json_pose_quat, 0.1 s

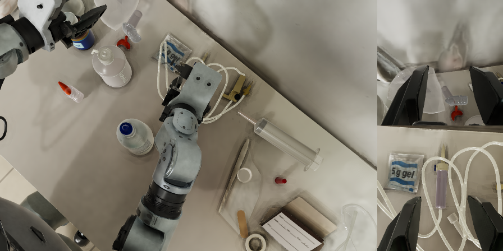R 364 38 49, 59 36 -72, 27 -93 -25, 45. L 329 222 200, 95 -4 -32, -8 -99 -12, 42. Camera 225 -96 746, 11 12 -99, 69 -73 -1
{"right": {"position": [0.364, 0.038, 0.049], "rotation": [0.167, -0.924, -0.085, -0.334], "gripper": 0.045}, "left": {"position": [0.329, 0.222, 0.200], "rotation": [0.023, -0.810, 0.069, -0.582], "gripper": 0.042}}

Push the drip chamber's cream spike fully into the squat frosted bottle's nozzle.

{"right": {"gripper": 0.044}, "left": {"position": [0.318, 0.214, 0.194], "rotation": [0.015, -0.814, 0.069, -0.577], "gripper": 0.082}}
